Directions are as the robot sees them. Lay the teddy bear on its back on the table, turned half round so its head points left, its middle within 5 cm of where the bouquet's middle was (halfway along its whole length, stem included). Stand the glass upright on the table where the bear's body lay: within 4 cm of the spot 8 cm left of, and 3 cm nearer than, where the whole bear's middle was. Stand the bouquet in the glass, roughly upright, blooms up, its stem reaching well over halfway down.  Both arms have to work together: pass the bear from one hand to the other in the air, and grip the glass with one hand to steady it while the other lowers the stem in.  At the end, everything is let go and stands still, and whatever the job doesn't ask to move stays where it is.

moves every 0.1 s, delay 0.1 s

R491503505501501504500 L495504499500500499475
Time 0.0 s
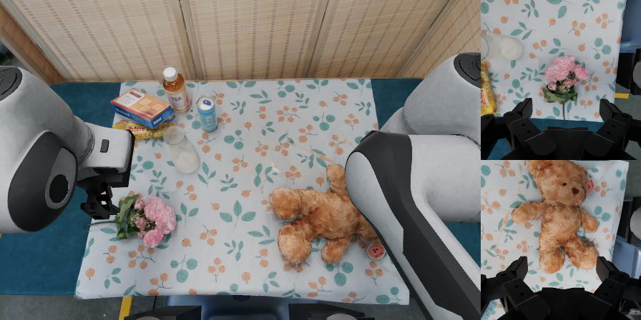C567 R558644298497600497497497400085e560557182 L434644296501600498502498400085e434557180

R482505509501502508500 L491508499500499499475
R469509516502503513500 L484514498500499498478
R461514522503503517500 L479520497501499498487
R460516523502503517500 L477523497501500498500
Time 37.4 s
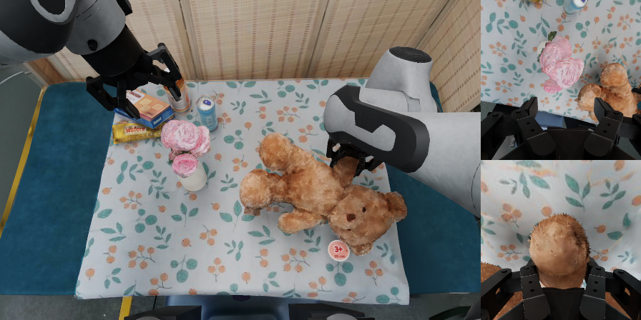C567 R563678320492596475591497459047e561552235 L460612326524597492591480536072e439550211

R481447495502530502490 L535505499498483492500
R480447495502530502490 L535505498498483491500
R480447495502530502490 L534504497497484491500
R480447495502530502490 L534504496498484491500
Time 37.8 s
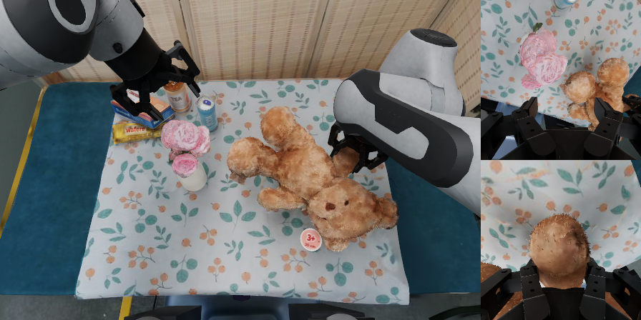C567 R559665319485597479576497435047e564550225 L470614327533594494583473548072e439550211

R482448495502530503490 L534503496498483492500
R483448495502530503490 L534503496498483492500
R485450495501529503490 L532502495498484492500
R487455495501526502490 L528502495498486493500
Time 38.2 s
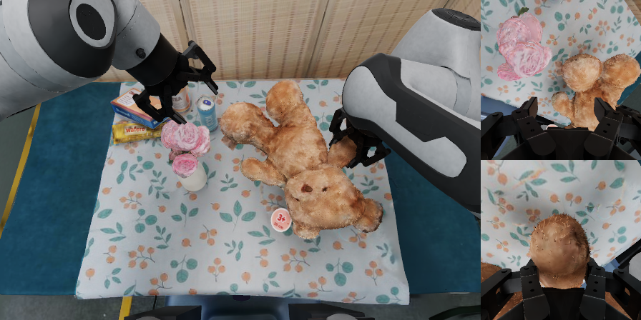C567 R553652319480597485554498416047e566550215 L479616328542591498574468559072e440550210

R489461496501522502490 L524501495498487494500
R492472496502515502490 L517500495498490496500
R493476496502513502490 L515499495498491496500
R494478497501511502490 L514499495498492496500
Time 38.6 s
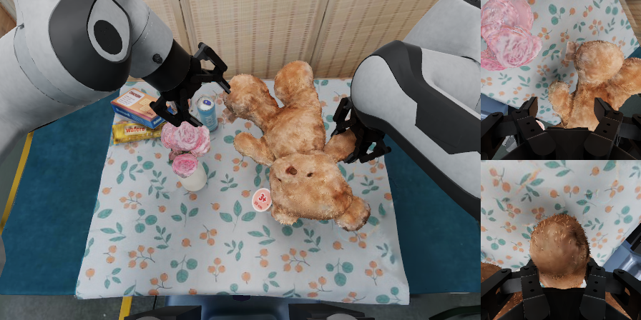C567 R551643318478597489537498407047e566550209 L484617328546589501566465566072e440550209

R494479496501511502490 L514498495499493496500
R495480497501510502490 L513499495499493497500
R495480497502509502490 L513498495499494497500
R495480497502509503490 L513498494499494497500
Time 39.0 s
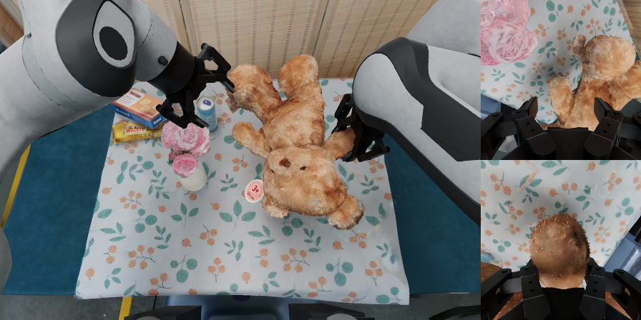C567 R549640318477597491529498404047e566550207 L487617328549587503562463569072e441550208

R495480497502508503490 L512498495499494497500
R496481497501508503490 L511498495499494498500
R497484497501506502490 L509498495499495498500
R498487498501504502490 L508498494499496499500
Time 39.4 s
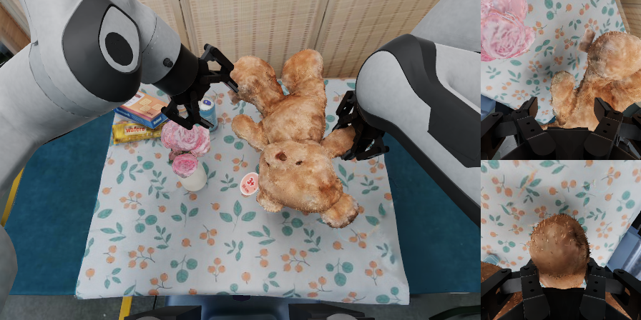C567 R549638318476597493522498403047e567551205 L489618328550587504559462571072e441550207

R498489498501503502490 L507497494499497499500
R498490498501502502490 L506497494499497499500
R498490499502502502490 L506497495499497499500
R499490499 L506497495499497499500
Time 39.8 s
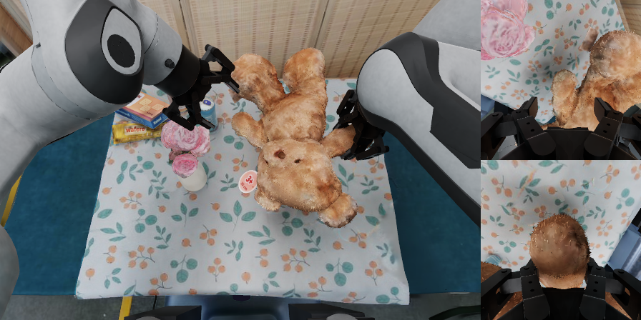C567 R548637317476597493521498402047e566551204 L489618328550586505558462572072e441550207

R499493499 L505497495
R500496498 L503498497
L501499498
R500502499
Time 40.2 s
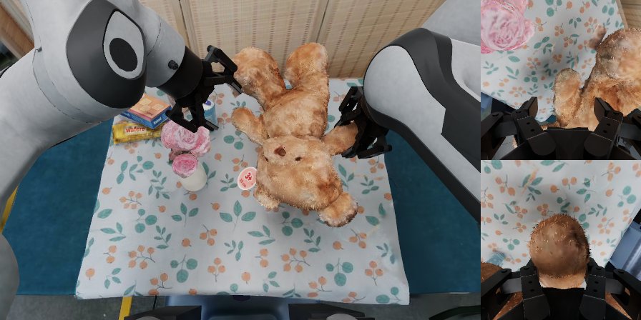C567 R548634317475597495519500402047e566551202 L491617327550586505557463573072e441550206

R499503500
R499504500
R500503500
R500503500
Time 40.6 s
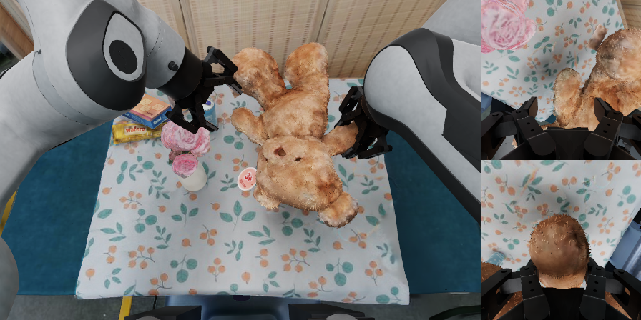C567 R548634317475597495520500402047e566551202 L491617327550586505556463574072e441550205

R500502501
hold
R500501502
R500501502
R500501502 L503508501500501498500
R500501502 L506516501501501497500
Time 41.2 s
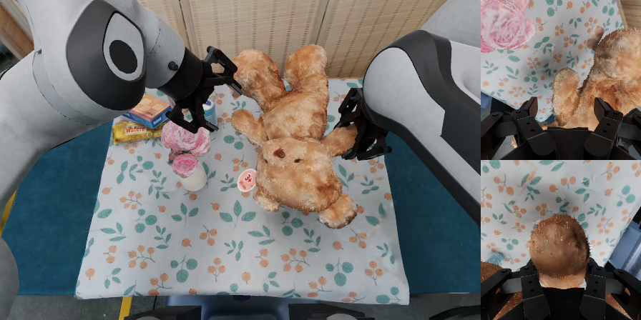C567 R548634317475597495520500402047e566551202 L491617327551586505556462574072e441550205

R500500502 L512528501501502497500
R500500502 L516535501502503497500
R500500502 L517536501502504497500
L513526501502503498500
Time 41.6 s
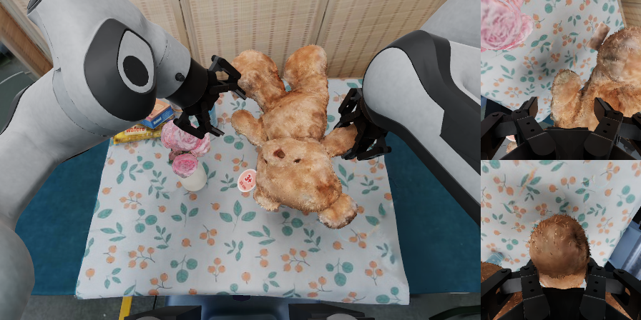C567 R548634317475597495520500402047e566551202 L493623327553584506554460574072e441550206

L512521501501503499500
L510516502501503500500
L511514502502503500500
L511514502502503500500
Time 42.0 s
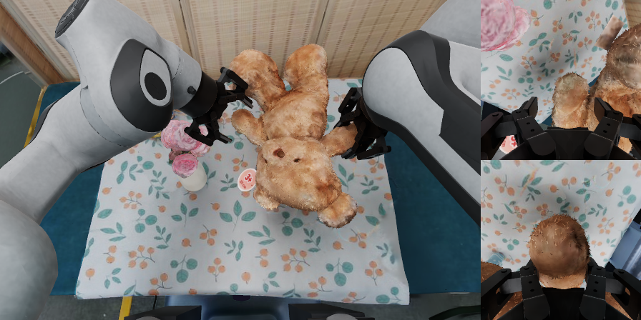C567 R548635317475597495519500402047e566551202 L496630327554584506554460574072e441550209

L510513502
L508512501
L508511502
L508511502
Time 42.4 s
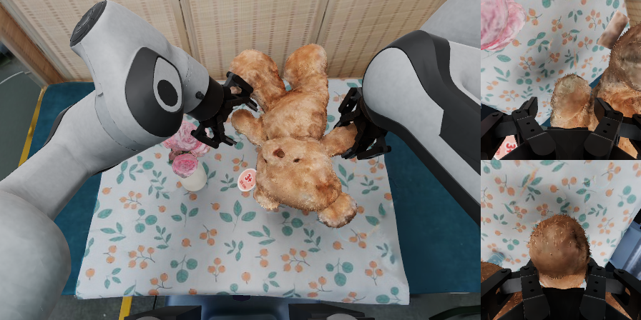C567 R548635317475597495519500402047e566551202 L499633327554584506555460573072e441550210

L507510502
L506508501
L504505501
L503503501
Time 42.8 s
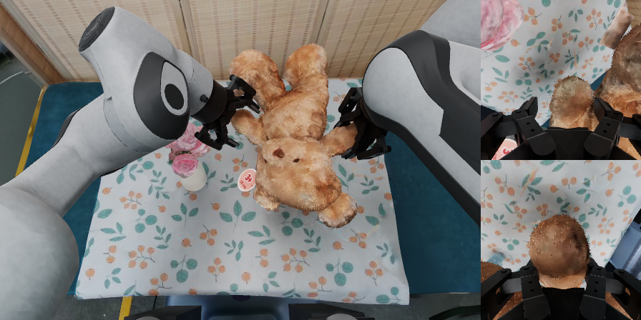C567 R548635317475597495519500402047e566551202 L500635327554584506555460573072e441550211

L503502501
L503502501
L503502501
L502502501
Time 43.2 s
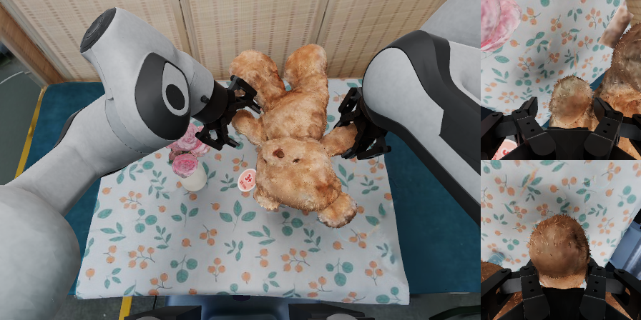C567 R548635317475597495519500402047e566551202 L500635327554584506556459572072e441550212

hold
hold
hold
hold
